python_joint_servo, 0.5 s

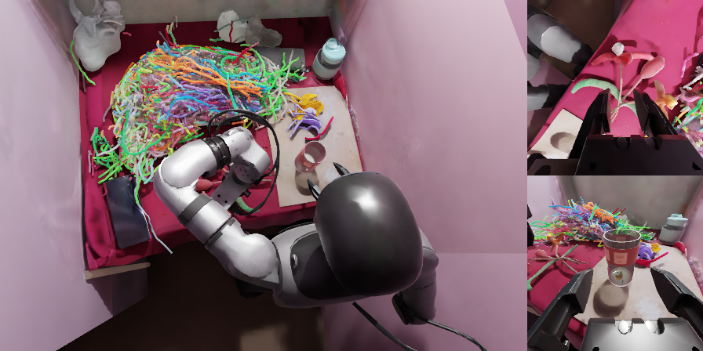R joints 35 -19 15 -28 8 -11 12, 190 -96 85, 88 43 -19, 44 -90 -1, 80. L joints -95 58 -96 -13 21 -71 -69, 179 146 80, -9 24 -97, 72 68 10, 31. Camera 29 187 852, 22 -16 -96, -14 -98 13
right.servo_j([0.613, -0.340, 0.267, -0.493, 0.143, -0.194, 0.212])
right.gripper.move(0.080)
left.servo_j([-1.657, 1.006, -1.683, -0.226, 0.358, -1.235, -1.211])
left.gripper.move(0.031)

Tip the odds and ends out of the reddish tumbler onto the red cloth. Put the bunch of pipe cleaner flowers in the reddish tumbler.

right.servo_j([0.526, -0.318, 0.278, -0.481, 0.136, -0.122, 0.203])
left.servo_j([-1.595, 0.980, -1.666, -0.199, 0.440, -1.234, -1.188])
left.gripper.move(0.030)
